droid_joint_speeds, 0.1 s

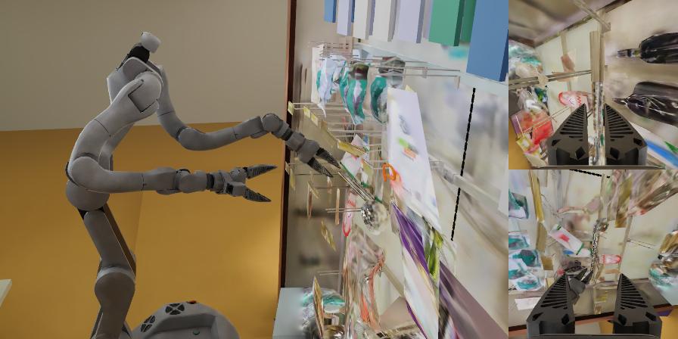R joints -107 -26 0 -140 104 6 -2, 436 -178 143, 95 24 -19, -18 -7 -98, 119. L joints 32 -18 7 -88 -82 2 55, 750 6 106, 76 -23 -60, 61 -4 79, 40. Base. Camera 45 -1823 816, 18 92 -34, 98 -20 0

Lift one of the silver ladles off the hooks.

[0.00, 0.00, 0.00, 0.00, 0.00, 0.00, 0.00, 0.01, -0.05, 0.01, 0.00, 0.11, -0.02, -0.01, -0.08, 0.65, 0.000, 0.000, 0.00]
